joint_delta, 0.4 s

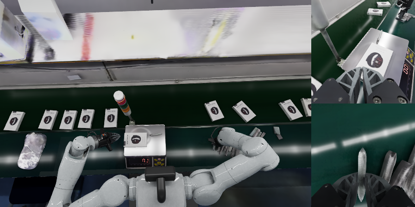R joints -126 41 68 -111 145 22 -8, 253 -425 24, -1 1 -100, -27 -96 0, 11. L joints -9 25 7 -127 -51 27 -59, 293 255 239, 35 -65 -67, -88 -47 0, 0. Camera 50 6 1267, 41 0 -91, -3 -100 -2

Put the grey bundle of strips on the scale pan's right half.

R533515480488504511507489
